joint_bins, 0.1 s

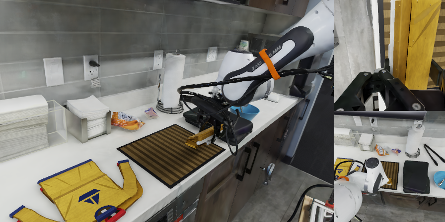R joints -4 -3 -8 -146 0 154 85, 483 -98 105, 16 -2 -99, 98 -13 16, 58. Camera 181 638 538, 52 -75 -41, -79 -60 11

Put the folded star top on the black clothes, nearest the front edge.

123 131 122 132 133 126 115 54
